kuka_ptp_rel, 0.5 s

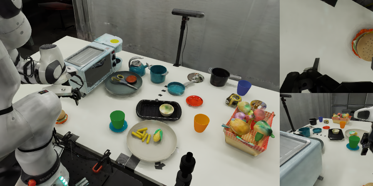R joints 84 12 -46 -155 18 163 -7, 338 222 115, 3 -3 -100, -49 87 -4, 87. Camera -200 -504 891, 67 37 -64, 49 -87 0

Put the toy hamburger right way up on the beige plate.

PTP_REL {A1 3.08, A2 -0.76, A3 1.11, A4 0.35, A5 0.08, A6 -0.83, A7 3.98}
GRIP(87.0)
